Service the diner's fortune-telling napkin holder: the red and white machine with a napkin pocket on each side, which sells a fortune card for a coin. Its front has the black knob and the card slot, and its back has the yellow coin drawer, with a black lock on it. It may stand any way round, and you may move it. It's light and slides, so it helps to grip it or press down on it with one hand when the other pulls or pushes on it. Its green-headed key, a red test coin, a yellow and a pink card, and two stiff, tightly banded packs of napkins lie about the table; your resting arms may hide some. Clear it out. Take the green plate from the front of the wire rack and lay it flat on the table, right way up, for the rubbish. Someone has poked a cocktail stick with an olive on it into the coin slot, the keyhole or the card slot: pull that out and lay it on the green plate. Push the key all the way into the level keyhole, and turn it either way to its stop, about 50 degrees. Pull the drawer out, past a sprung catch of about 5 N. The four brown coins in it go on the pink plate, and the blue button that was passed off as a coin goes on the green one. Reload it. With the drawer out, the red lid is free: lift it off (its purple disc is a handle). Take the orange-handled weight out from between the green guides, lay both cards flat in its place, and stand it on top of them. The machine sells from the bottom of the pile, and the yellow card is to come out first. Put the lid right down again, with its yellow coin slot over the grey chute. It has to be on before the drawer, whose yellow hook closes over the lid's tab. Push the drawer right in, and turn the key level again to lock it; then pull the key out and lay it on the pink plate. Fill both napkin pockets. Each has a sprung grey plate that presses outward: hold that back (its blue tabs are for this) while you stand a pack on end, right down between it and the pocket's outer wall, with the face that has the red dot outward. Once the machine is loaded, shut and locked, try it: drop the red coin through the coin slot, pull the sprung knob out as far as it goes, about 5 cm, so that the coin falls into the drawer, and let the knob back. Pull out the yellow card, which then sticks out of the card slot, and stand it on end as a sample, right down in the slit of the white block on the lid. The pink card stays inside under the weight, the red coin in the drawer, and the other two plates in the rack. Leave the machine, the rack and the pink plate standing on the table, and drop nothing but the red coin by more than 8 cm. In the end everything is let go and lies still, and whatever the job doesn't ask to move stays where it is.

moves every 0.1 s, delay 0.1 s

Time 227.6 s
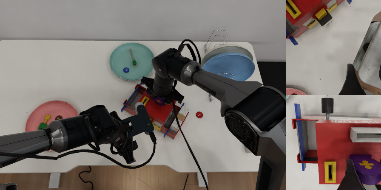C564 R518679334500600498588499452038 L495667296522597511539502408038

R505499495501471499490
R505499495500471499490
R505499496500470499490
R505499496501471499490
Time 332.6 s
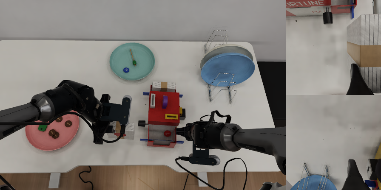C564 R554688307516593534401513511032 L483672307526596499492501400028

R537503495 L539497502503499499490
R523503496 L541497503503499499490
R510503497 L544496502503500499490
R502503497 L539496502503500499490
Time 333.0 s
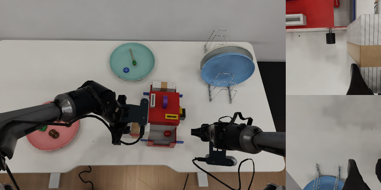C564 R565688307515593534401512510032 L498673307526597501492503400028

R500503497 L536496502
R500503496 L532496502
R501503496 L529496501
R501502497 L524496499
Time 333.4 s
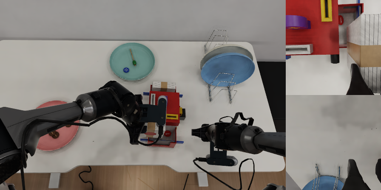C564 R565688307515593534401512509032 L509673308527596503493505400028

R500501498 L519496498
L516498498
L513498499502501500490
L512499499
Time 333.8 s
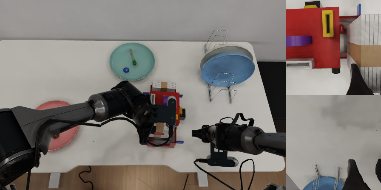C564 R565689306514593534401512509032 L514673308527596503493505400028

L511499500
L512498501
L512498501
L510497501
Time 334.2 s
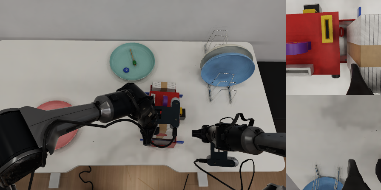C564 R565689306514593534401512509032 L516675308526596503493505400028

L507496500
L506495500
L505495501
L505495501
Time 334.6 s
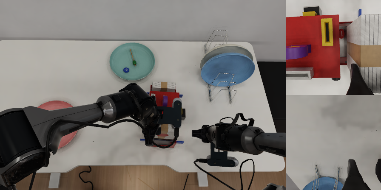C564 R565689306514593534401512509032 L517675308526596503493505400028

L505495501
L503496500
L502497500
L501498500
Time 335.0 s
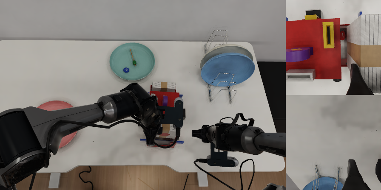C564 R565689306514593534401512509032 L518674308527596504492506400028

hold
hold
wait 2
L499501499500499500490
L499503500
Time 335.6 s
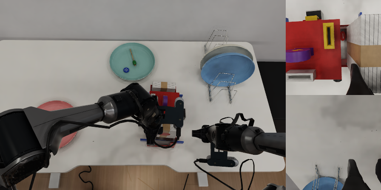C564 R565689306514593534401512509032 L518674308527596504492506400028

L499504500501498500490
L498505501
L498508501
L498510501
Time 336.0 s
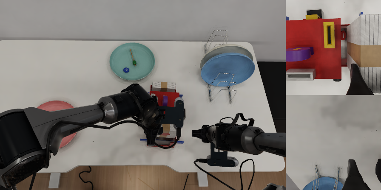C564 R565689306514593534401512509032 L518674308526596505494507400028

L498512501
L498512501
L498512501
L499513501
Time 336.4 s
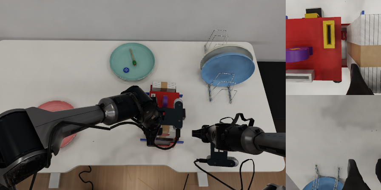C564 R565689306514593534401512509032 L518676308526596505494507400028

L499513501
L499512501
L498512501
L498513500
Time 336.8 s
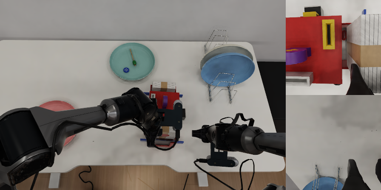C564 R565689306514593534401512509032 L518679308526596506494507400028

L498513500
L498512500499499499490
L499512500
L499512501
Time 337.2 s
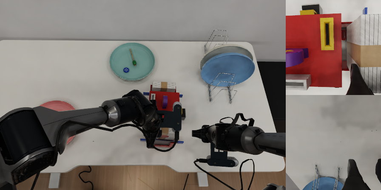C564 R565689306514593534401512509032 L518681308526596506494507400028

L498513501
L497512501
L497512502
L497513502
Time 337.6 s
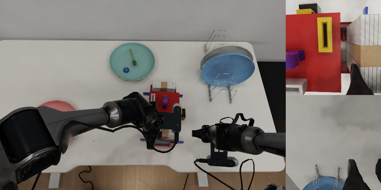C564 R565689306514593534401512509032 L518684308527596505494507400028

L498513502
L497512502
L497509501
L497506501
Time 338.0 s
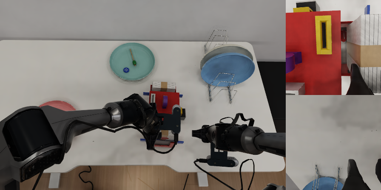C564 R565689306514593534401512509032 L518686308527596505494507400028

L497505502
L497505502
L497505501
L498504501
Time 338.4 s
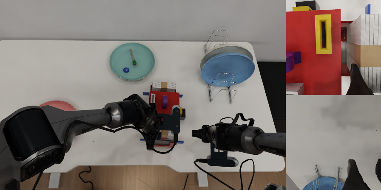C564 R565689306514593534401512509032 L518687308527596505495507400028

L499502501
hold
hold
hold
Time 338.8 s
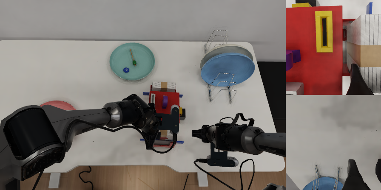C564 R565689306514593534401512509032 L517688308527596505495507400028

hold
L500501499499500501490
L500501499497500501490
L500501498496501501490
L501500498496501501490
L501500499497501500490
L501502499
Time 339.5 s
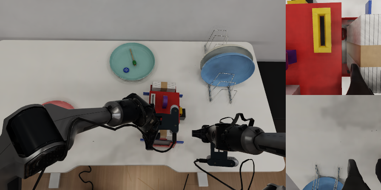C564 R565689306514593534401512509032 L517689308526596502495503400028

L501504499
L501505499
L502506499
L501506499
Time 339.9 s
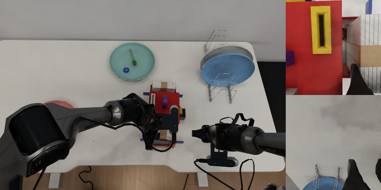C564 R565689306514593534401512509032 L517690308527596501494502400028

L501506499
L501506499
L500505499
L500503499
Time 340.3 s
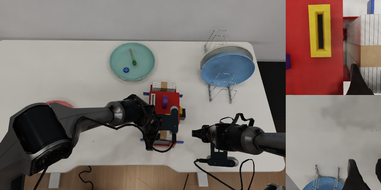C564 R565689306514593534401512509032 L517692308527596501494502400028

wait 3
L501500498500501501490
L502500498500502501490
L501500498
L501500498502502501490
L501500499502502501490
L500500499503502500490
L500500499503502500490
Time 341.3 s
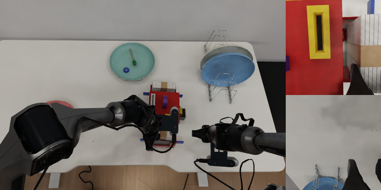C564 R565689306514593534401512509032 L518692308527596501493503400028

L499500499504501500490
L499500499504501500490
L498500500504500500490
L498500500503500501490
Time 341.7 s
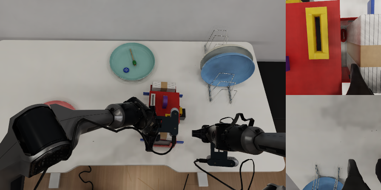C564 R565689306514593534401512509032 L518692308527596504493506400028

L497500500503500501490
L497500501
L497500501
L497500500
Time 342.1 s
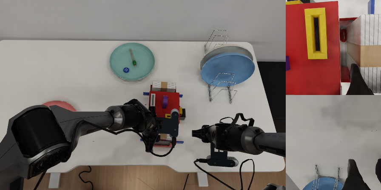C564 R565689306514593534401512509032 L518692308527596506493509401028

L497500500
L498500500
hold
hold
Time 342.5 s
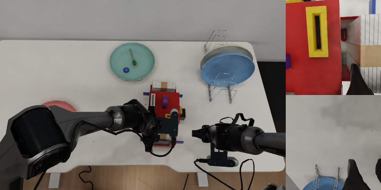C564 R565689306514593534401512509032 L517692308527596507493510401028

hold
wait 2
L499500500501500500490
L498500500
L498500500502500499490
